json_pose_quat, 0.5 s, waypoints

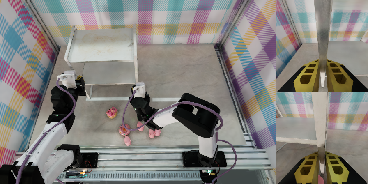R 345 11 114, 97 16 -18, 16 -99 2, 12. L 344 293 215, 98 -1 -19, -1 -100 1, 12. Camera -107 1 854, 50 1 -87, -1 -100 -1
{"right": {"position": [0.345, 0.011, 0.114], "rotation": [0.045, -0.766, -0.068, -0.637], "gripper": 0.012}, "left": {"position": [0.344, 0.293, 0.215], "rotation": [0.009, 0.771, 0.000, 0.637], "gripper": 0.012}}

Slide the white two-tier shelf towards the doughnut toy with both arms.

{"right": {"position": [0.343, 0.012, 0.113], "rotation": [0.048, -0.769, -0.067, -0.633], "gripper": 0.044}, "left": {"position": [0.344, 0.294, 0.215], "rotation": [0.002, 0.770, -0.002, 0.638], "gripper": 0.044}}
